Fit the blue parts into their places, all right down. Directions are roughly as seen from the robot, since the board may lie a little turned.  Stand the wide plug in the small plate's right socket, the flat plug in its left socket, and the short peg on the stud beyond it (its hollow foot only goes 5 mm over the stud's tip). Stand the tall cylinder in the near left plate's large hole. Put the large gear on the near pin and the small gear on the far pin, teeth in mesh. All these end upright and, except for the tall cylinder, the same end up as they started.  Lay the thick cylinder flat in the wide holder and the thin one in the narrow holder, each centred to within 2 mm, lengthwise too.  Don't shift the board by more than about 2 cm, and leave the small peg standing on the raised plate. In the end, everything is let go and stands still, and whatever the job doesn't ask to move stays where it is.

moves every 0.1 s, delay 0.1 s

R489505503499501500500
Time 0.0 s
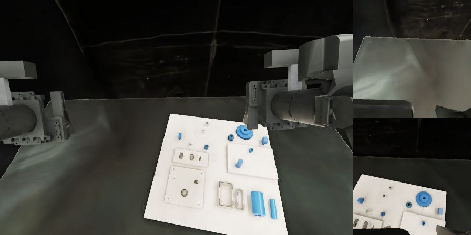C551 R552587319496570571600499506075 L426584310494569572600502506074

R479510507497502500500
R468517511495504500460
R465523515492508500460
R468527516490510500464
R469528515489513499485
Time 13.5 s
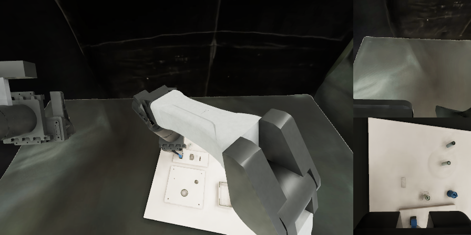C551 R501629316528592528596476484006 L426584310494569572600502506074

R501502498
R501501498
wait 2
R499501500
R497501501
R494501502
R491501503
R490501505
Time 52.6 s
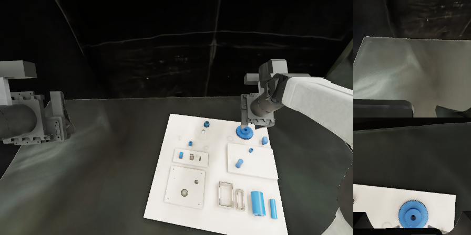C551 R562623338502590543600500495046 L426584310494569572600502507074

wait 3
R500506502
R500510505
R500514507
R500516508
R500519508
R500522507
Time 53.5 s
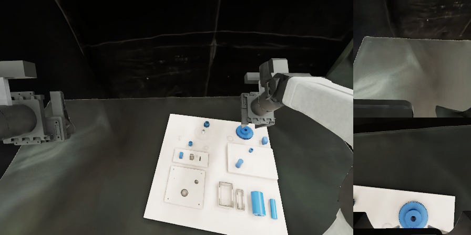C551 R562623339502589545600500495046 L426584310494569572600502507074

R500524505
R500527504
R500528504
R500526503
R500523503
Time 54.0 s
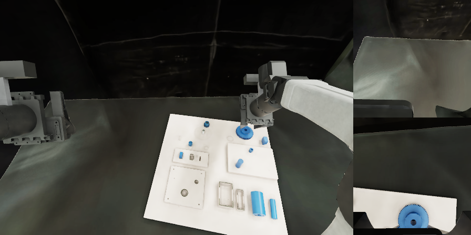C551 R562626340502589545600500495046 L426584310494569572600502507074

R500520503
R500518504
R500518503
R500516502
R500509501
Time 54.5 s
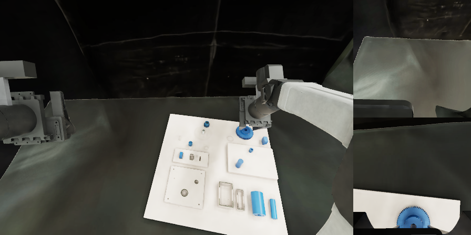C551 R562630340502590543600500495046 L426584310494569572600502507074

R500502501
hold
hold
hold
hold
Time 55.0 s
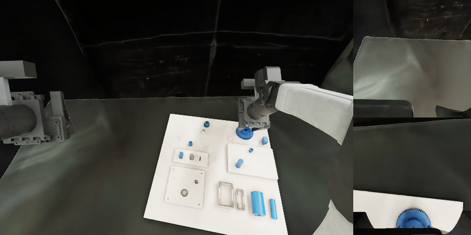C551 R562631341502590543600500495046 L426584310494569572600502507074

R500500500500500500460
R500500500500500500460
R500500500500500500468
R500500500500500500472
R500493501502500500472
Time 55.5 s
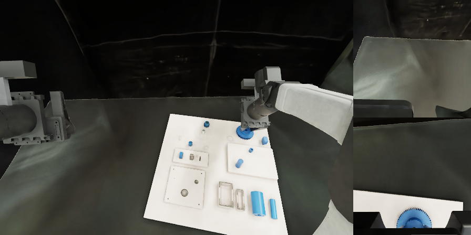C551 R562631341502590543600500495030 L426584310494569572600502507074

R500487502503500500472
R496474502504499500490
R492462502504498500490
R478457502506495500490
R466453501508492500490
R455452501509489500490
R465460500507492500490
R467469498506493500490
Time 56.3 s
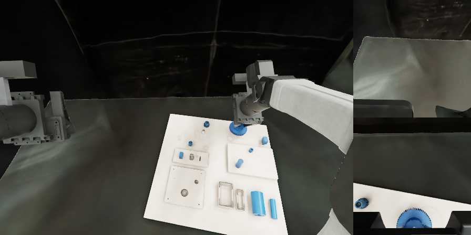C551 R550623341497588548600500506030 L426584310494569572600502507074

R466475498507492501490
R460476498508491501490
R465477498508492501490
R464481499509493501490
R467485501509494502490
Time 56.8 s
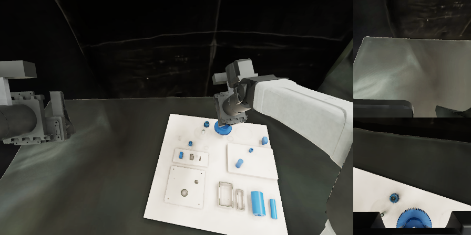C551 R536622340491587549598500518030 L426584310494569572600502507074

R469487502509495502490
R470485503509496502490
R475483505509497502490
R483487505508499502490
R490490505507500501490
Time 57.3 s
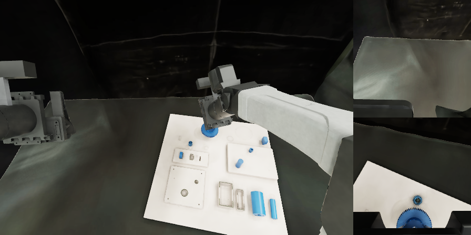C551 R526623339485584552596501526030 L426584310494569572600502507074

R493493504506501501490
R493493504505501501490
R492494504505501501490
R493495504505501501490
R493498503504501500490
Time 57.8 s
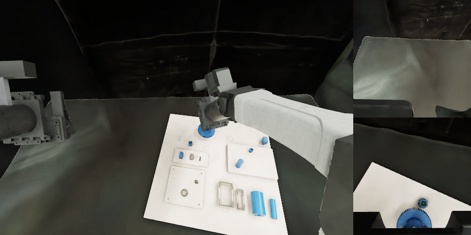C551 R524625339484583553596501527030 L426584310494569572600502507074

R494497503504502500490
R495495503503502500490
R498494503503502500490
R499494503503502499490
R500495503503502499490
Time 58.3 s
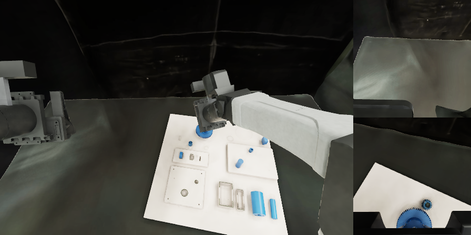C551 R523625339483582554596502528030 L426584310494569572600502507074

R500495502502502499490
R500495501
R500495501
R500495501
R500495501
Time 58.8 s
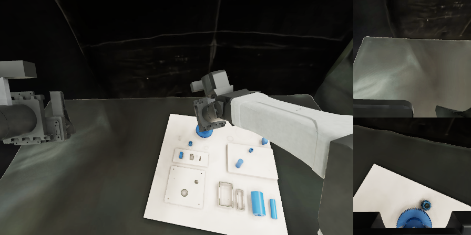C551 R523625340485582555596500526030 L426584310494569572600502507074

R500495501
R499495501
R499496501
R499496501
R499496501
R499496501
R499496501
R499496501
R500496501
R500496501
R500496501
R500497501
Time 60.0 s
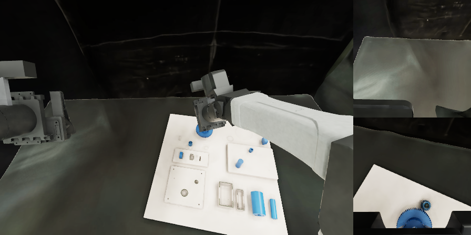C551 R523625340485582556597500526030 L426584310494569572600502507074

hold
hold
hold
hold
hold
